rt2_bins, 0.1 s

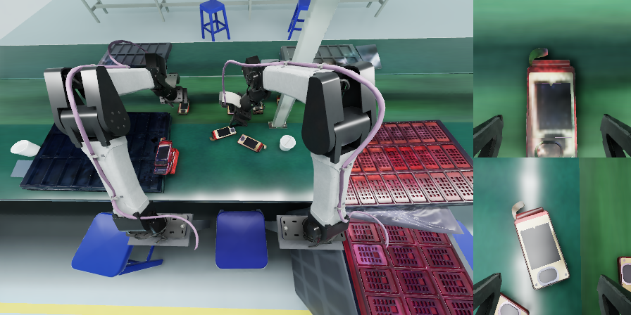R 420 17 96, 2 60 -80, 100 1 3, 76. L 567 287 59, 53 0 -85, 1 -100 1, 75. Camera 22 -20 558, 41 3 -91, 2 -100 -2

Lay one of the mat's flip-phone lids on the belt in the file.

0 128 129 126 127 128 134 36 127 128 129 128 128 128 39
